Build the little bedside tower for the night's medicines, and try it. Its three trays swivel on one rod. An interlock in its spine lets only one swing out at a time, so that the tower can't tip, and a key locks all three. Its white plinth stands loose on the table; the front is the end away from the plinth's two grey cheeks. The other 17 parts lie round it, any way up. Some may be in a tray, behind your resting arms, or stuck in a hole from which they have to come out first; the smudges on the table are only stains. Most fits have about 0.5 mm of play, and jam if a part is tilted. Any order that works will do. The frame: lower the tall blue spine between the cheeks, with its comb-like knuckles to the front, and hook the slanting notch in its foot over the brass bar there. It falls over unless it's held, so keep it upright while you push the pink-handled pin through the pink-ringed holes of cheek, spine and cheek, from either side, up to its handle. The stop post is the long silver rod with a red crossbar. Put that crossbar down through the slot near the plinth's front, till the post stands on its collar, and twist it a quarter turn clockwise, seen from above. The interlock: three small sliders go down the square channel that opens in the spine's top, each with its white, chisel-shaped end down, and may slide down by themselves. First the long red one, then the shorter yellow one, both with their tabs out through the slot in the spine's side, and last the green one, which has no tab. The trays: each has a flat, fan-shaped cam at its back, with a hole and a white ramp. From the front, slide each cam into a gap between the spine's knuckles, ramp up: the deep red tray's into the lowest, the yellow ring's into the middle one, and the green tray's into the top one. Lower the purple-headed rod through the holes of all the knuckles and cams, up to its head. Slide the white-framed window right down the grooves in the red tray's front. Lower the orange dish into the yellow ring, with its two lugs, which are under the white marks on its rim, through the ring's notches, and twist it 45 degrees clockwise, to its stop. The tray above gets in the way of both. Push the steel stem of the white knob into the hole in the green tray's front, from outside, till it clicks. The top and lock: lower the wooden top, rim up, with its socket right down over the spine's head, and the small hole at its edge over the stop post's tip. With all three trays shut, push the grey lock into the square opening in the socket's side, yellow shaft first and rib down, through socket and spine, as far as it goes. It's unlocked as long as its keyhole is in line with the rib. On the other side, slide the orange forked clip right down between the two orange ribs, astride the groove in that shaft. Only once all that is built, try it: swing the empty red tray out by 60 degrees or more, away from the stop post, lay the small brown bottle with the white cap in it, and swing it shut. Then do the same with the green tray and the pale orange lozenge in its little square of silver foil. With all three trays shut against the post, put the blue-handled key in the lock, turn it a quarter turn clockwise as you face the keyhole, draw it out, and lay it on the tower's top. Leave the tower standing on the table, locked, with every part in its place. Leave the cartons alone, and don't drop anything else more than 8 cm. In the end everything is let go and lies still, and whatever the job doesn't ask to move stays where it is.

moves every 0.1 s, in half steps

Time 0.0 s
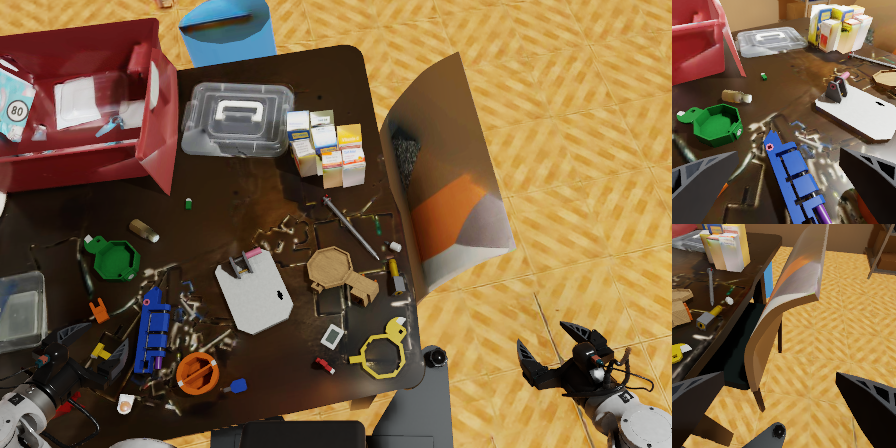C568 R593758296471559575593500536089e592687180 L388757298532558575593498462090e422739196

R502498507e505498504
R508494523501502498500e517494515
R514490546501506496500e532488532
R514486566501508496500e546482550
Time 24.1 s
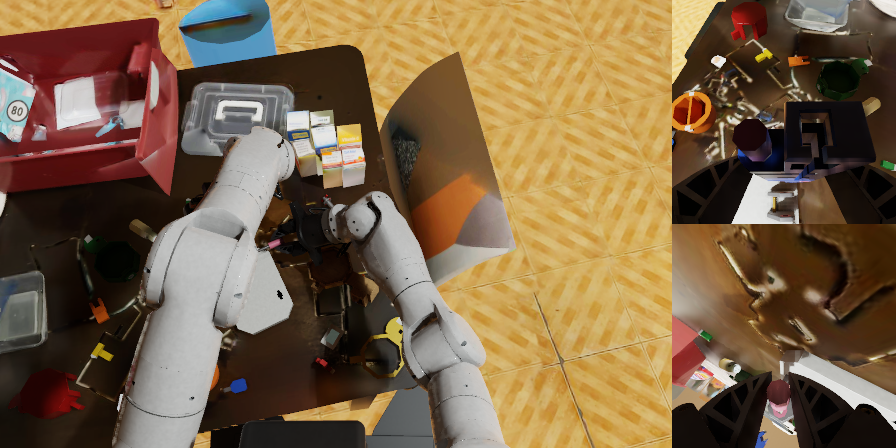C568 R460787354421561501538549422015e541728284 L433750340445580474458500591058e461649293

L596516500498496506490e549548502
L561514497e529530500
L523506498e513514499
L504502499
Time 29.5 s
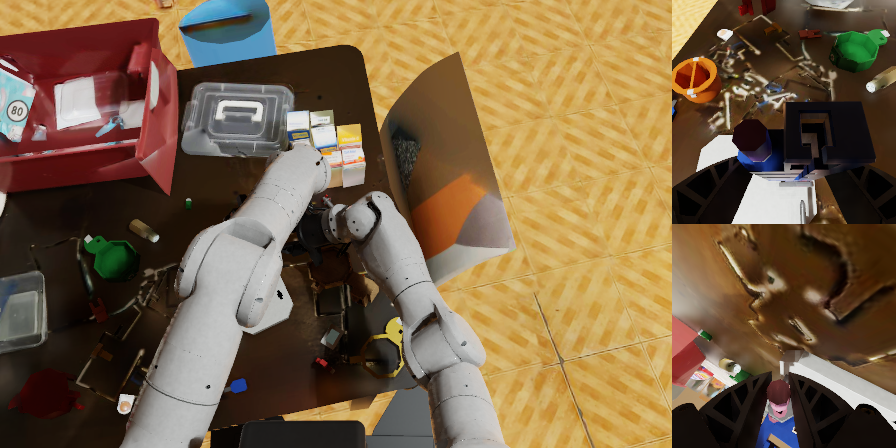C568 R460787354421561501538549422015e541728284 L443764340443578473457500590058e465664297

L501506498
L501504498
L501506498
L501506496
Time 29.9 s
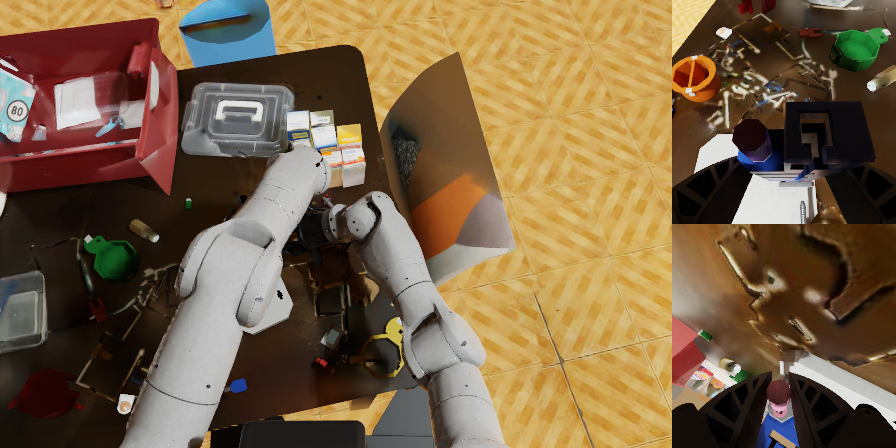C568 R460787354421561501538549422015e541728284 L443765340443578473457500590058e465665297

L501504496
L501504496
L501506496
L501504498
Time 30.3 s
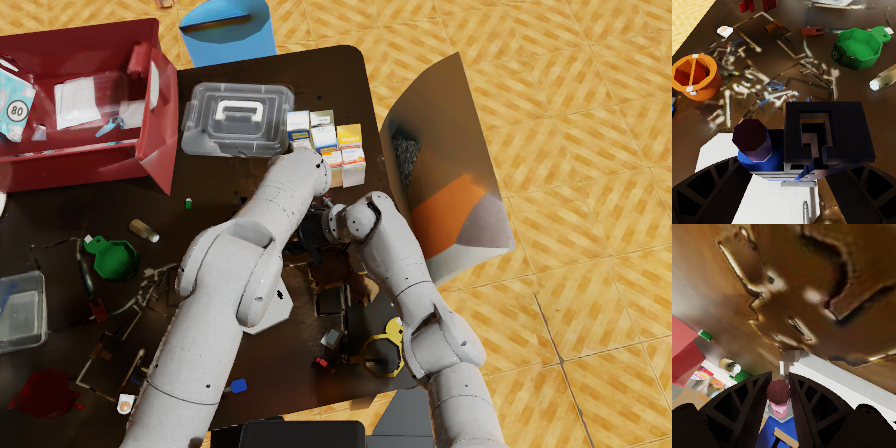C568 R460787354421561501538549422015e541728284 L443766339444578473456500590058e465665297

hold
hold
hold
L500502500498500499508
hold
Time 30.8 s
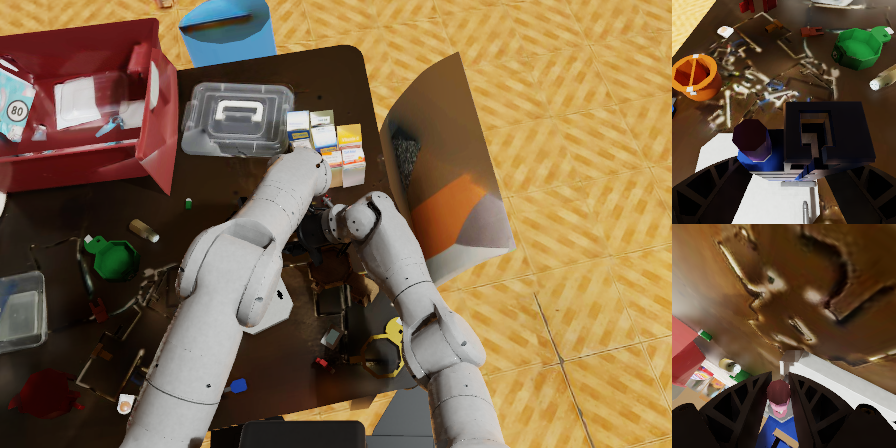C568 R460787354421561501538549422015e541728284 L443766339444578472456501590058e465665297

hold
hold
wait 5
R494498498501500496505
R490496497504500495500
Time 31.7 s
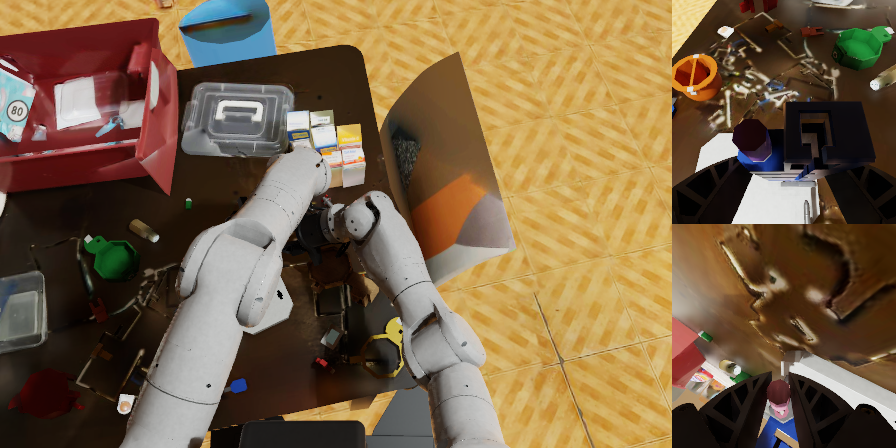C568 R459787354422562501538549422015e541728284 L443766339444578472456501590058e465666297

R486498492
R486502490
R488502492
R489500495
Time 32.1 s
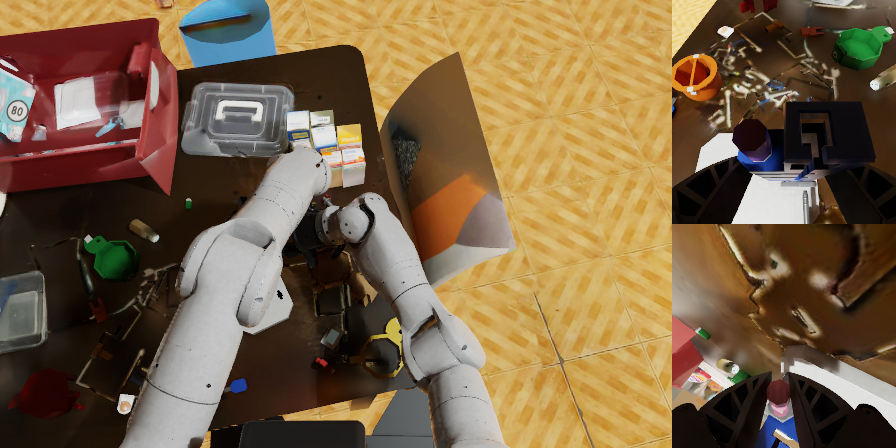C568 R457787353422563502539550422015e541729283 L443766339444578472456501590058e465666297

R489500495
R489502495
R484502491
R482502491
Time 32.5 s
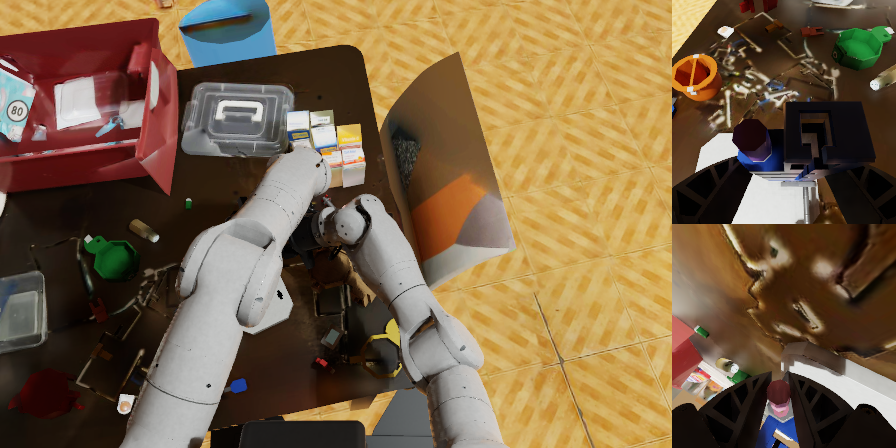C568 R455787352422563502539550422015e541730283 L443766339444578472456501590058e465666297

R484500491
R486500492
R486500492
R484500491
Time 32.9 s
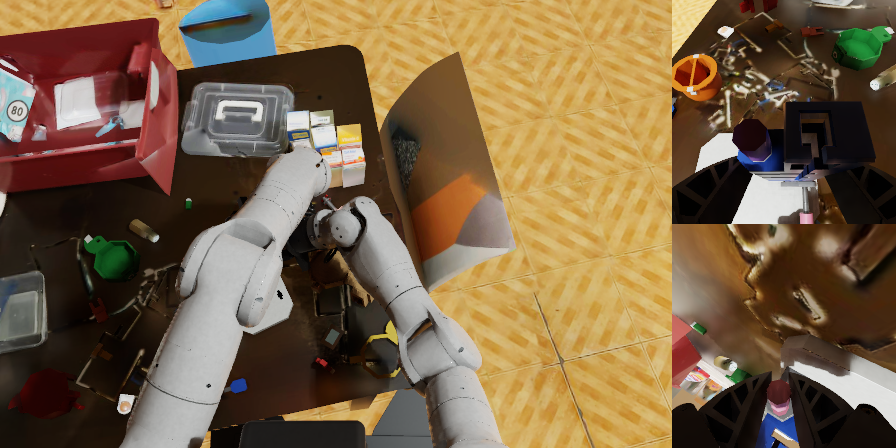C568 R453787351422563502539550422015e540730282 L443766339444578472456501590058e465666297

R489500495
R491500495
R489500495
R488500492
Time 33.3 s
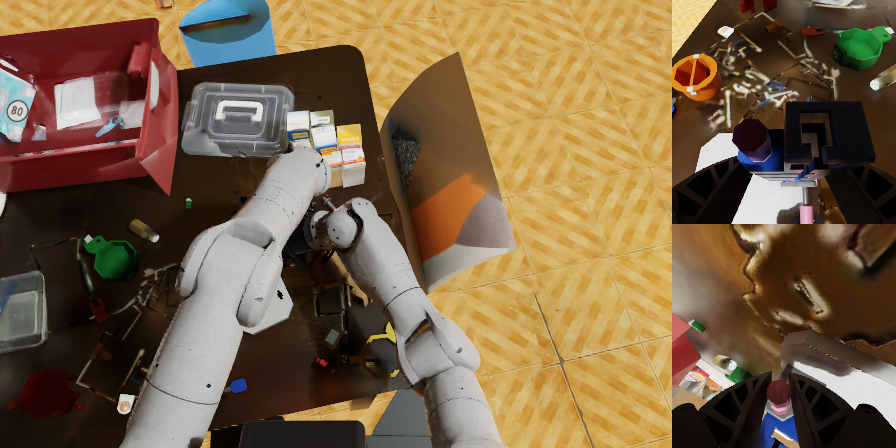C568 R452787350422563502539550422015e539730282 L443766339444578472456501590058e465666297

R488500492
R491500495
R491500495
R489500495
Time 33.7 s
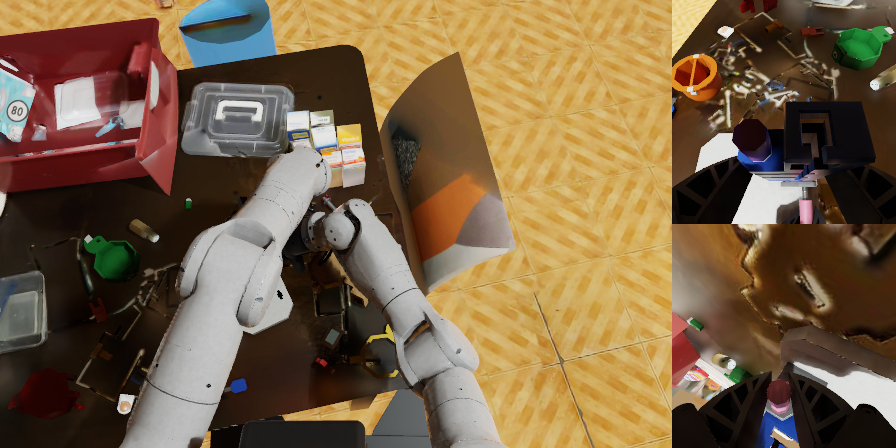C568 R450787349422563502539550422015e539731282 L443766339444578472456501590058e465666297

R487500494
R489500495
R490500493
R493500496
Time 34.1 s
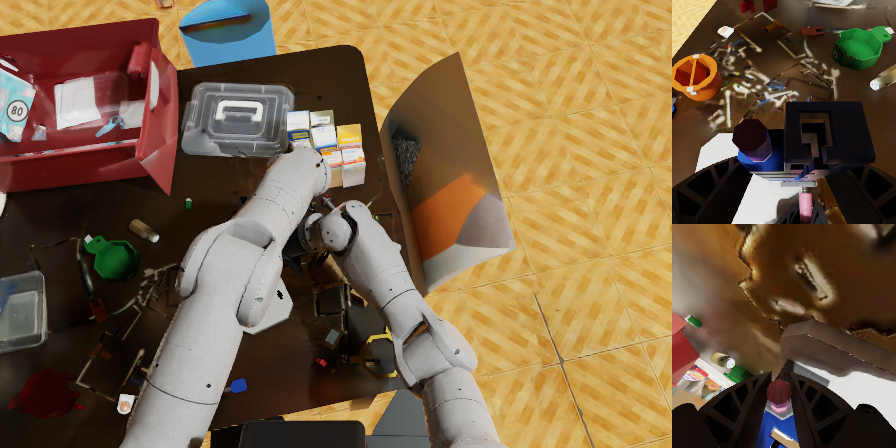C568 R449787349422563502539550422015e538731281 L443766339444578472456501590058e465666297

R491500495
R491500495
R491500495
R489500495
